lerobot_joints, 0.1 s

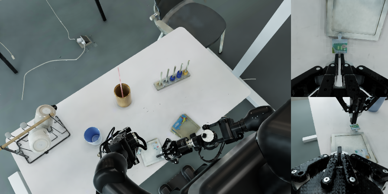R joints 20 0 13 58 25 10 -6, 241 88 21, 30 82 -49, 94 -34 0, 0. L joints -81 11 42 -70 -57 23 26, 328 188 34, -1 0 -100, -98 19 1, 6. Camera 157 236 1108, 32 -24 -92, -60 -80 0
{"right_j1.pos": 20.4, "right_j2.pos": -0.1, "right_j3.pos": 13.5, "right_j4.pos": 57.8, "right_j5.pos": 24.8, "right_j6.pos": 9.6, "right_j7.pos": -5.7, "right_grip.pos": 0, "left_j1.pos": -81.4, "left_j2.pos": 10.5, "left_j3.pos": 41.8, "left_j4.pos": -70.1, "left_j5.pos": -57.1, "left_j6.pos": 23.4, "left_j7.pos": 25.7, "left_grip.pos": 7}

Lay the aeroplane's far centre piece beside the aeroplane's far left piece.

{"right_j1.pos": 20.4, "right_j2.pos": -0.1, "right_j3.pos": 13.5, "right_j4.pos": 57.8, "right_j5.pos": 24.8, "right_j6.pos": 9.6, "right_j7.pos": -5.7, "right_grip.pos": 0, "left_j1.pos": -80.9, "left_j2.pos": 13.6, "left_j3.pos": 43.2, "left_j4.pos": -67.1, "left_j5.pos": -56.5, "left_j6.pos": 19.8, "left_j7.pos": 27.4, "left_grip.pos": 4}
